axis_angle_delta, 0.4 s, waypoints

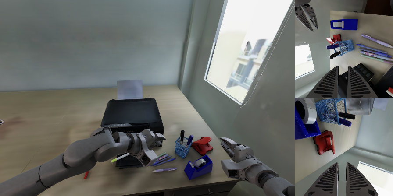R 459 -370 166, 92 -6 -38, 38 21 90, 24. L 464 -48 171, 53 -61 -59, -19 59 -78, 27. Base. Camera 46 28 675, 86 -1 -51, -1 -100 0

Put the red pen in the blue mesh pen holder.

right position: 0.1 0.0 0.0; rotation: 0.01 0.90 0.44 0.3; gripper: 2.4
left position: -0.7 8.4 -0.5; rotation: -0.75 0.30 0.59 38.0; gripper: 2.6
base: 0.0 0.0 0.0
